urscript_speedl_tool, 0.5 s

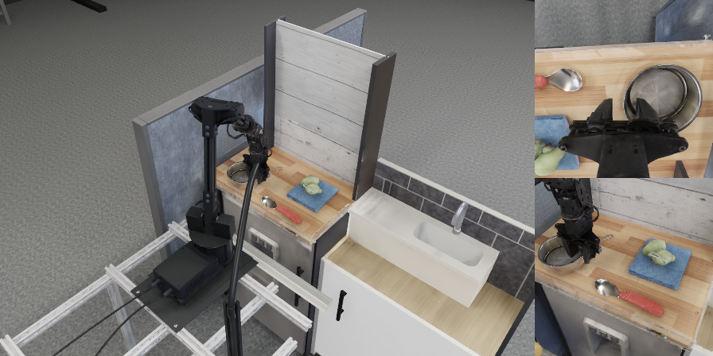R -30 866 1044, 1 100 2, -71 0 70, 34. Camera 902, 0 64 77, 100 0 0

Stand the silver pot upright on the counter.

speedl(in_tool([0.000, 0.001, 0.014, 0.00, -0.02, 0.00]), a=5)
rq_move(255)
